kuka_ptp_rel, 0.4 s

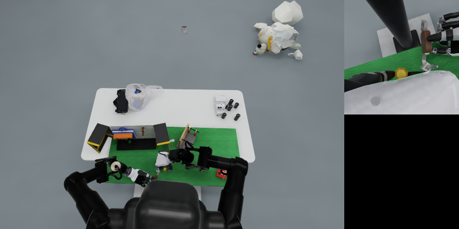R joints 77 -18 5 95 -98 40 3, 267 22 161, -52 -2 -85, 26 95 -18, 18, tips -55 116 184, -63 160 203, -63 120 151, -83 124 141, -103 129 132. L joints -46 35 5 -75 -23 -29 37, 220 81 120, -5 -97 24, -1 -24 -97, 29, tips 36 113 188, 38 179 198, 43 126 147, 64 131 139, 85 135 132. Camera 34 -18 1286, 47 1 -88, 4 -100 1

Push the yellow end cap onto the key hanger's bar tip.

R: PTP_REL {A1 4.95, A2 9.02, A3 1.56, A4 -7.25, A5 1.26, A6 1.92, A7 1.66}
R: GRIP(0.0)
L: GRIP(0.0)
